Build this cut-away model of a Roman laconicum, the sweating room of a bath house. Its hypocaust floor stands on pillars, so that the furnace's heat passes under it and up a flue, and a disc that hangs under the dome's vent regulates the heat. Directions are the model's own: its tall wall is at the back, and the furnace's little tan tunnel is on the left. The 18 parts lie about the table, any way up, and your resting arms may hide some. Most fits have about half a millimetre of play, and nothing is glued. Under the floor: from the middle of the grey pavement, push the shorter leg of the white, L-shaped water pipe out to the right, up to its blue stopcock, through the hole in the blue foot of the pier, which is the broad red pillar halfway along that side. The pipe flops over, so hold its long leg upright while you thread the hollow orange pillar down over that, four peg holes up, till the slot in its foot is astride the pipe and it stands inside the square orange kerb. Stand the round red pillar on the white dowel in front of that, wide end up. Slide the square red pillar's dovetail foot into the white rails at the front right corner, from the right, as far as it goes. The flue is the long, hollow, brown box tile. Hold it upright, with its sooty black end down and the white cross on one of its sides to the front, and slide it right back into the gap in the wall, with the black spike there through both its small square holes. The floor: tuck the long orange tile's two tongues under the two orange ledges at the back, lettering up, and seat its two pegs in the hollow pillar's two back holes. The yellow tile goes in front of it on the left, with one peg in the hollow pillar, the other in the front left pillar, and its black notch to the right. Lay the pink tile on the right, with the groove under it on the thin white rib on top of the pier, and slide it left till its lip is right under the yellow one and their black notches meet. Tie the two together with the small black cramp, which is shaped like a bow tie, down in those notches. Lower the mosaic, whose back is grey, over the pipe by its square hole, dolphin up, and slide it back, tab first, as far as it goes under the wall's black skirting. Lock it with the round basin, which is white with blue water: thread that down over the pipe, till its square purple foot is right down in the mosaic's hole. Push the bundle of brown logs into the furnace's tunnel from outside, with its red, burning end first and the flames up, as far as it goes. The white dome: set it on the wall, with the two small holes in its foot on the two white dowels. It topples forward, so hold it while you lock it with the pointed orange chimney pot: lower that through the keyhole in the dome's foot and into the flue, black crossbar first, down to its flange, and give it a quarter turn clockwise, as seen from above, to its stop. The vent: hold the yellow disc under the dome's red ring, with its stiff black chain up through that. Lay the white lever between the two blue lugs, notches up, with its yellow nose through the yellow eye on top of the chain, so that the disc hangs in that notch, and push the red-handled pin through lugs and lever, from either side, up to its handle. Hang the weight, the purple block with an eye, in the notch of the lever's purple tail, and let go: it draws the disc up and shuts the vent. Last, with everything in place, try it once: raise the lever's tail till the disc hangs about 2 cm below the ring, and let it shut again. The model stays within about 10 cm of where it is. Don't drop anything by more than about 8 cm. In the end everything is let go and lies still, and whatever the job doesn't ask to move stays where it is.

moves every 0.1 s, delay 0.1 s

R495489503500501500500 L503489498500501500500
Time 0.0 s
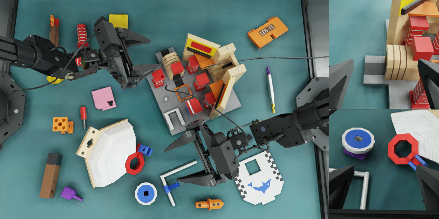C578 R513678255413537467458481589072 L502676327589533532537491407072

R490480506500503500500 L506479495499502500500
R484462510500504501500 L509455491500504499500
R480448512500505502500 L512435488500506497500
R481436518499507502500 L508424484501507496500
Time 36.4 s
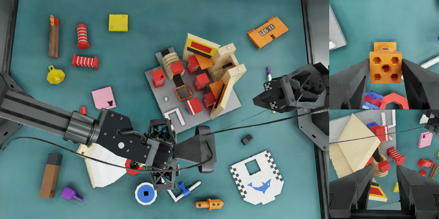C578 R554636285453588494416453473026 L514683261525597501507500400034

R495510499500501496500 L499496500
R495510500500501497500 L499497500
R494510499500500497500 L500496501
R495510499500500496500 L499497501
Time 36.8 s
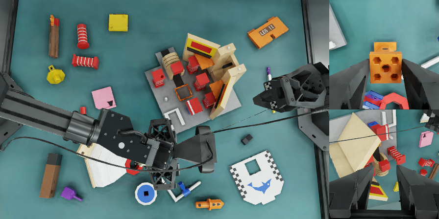C578 R554636285452588495416453473026 L514683261525597502507500400034

R495510499500500496500 L499496500
R495511499500500496500 L499497501
R494510499500500497500 L500496501
R495510500501500496500 L499497501
R495510500501500496500 L499497501500500500518
R494511499500500496500 L499497500500500500518
R494510499500500497500 L500496500500500499515
R494510499500500497500 L500495501
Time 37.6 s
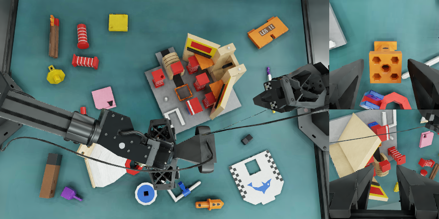C578 R554636285453588495416453474026 L514684261525597502507500400050

R495510500501500496500 L500494500
R495510499500500496500 L501494500
R495510499500500496500 L501494500
R495510499500500496500 L498486500
R494509500500500497500 L495477500
R494510500500500497500 L493467500
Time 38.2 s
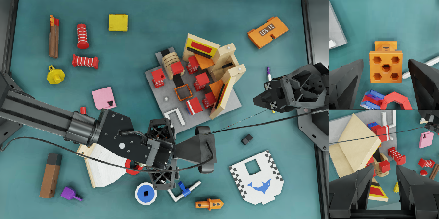C578 R554636285453588494416453474026 L513684262523597503507501400050

R494510500501500497500 L493458500
R488509497496508494532 L490451505498499495500
R481509494492515491532 L487446511498498493500
R472509491489524488519 L477440520498497491500
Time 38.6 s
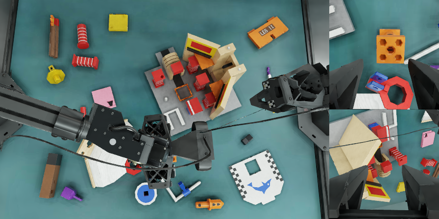C578 R553636285455589495412455483055 L509673263525597502508500400050

R465509487487529487500 L469439529498495491500
R462511484487531487500 L462439533498494490500
R462513484488531487500 L457443535498494490500
R463516483489531487500 L452449533498494490500
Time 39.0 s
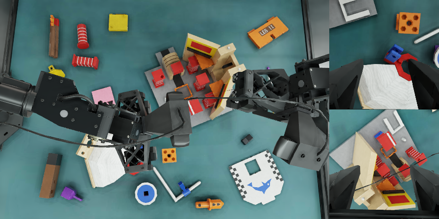C578 R542638280466594495409468526058 L498654273534594502514497401050

R463518483490532488500 L449454532498494490500
R463524481492533487500 L447462530498494490500
R463527479493533487500 L445468528498494490500
R464531478494533487500 L450477523499495491500
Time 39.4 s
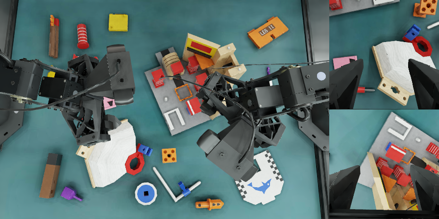C578 R531644275478598497426486566058 L480640284545589503521493403050

R465534479496533487500 L455484520499496493500
R467537478497533488500 L466491514500496495500
R469539478498533488500 L474496511500497496500
R471539478500532489500 L485499506
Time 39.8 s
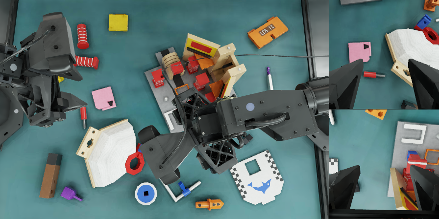C578 R521655268491600499462497592058 L467635289551586504525490404050

R475540479501530490500 L493501503
R482537484501521493500 L498501501
R488533489501512496500
R492528494501505498500
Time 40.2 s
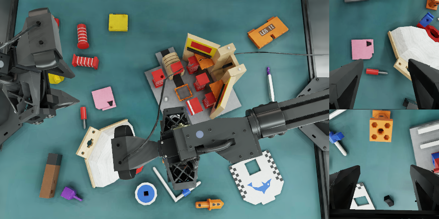C578 R516666263501600502490499600058 L465635290552585505525490404050

R493525496
R496519497
R499514497
R500511498
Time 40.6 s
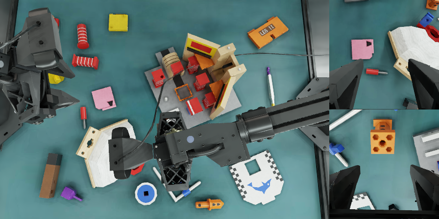C578 R514670262500600501492499600058 L465635290552585505525490404050

R500510498
R501510498
R500510498
R500510498
R501509498
R500509498
R500509498
R500509498
R500509499
R500509498
R500509498
R500509498
R500509499
R500508498
R500508498
R500507499
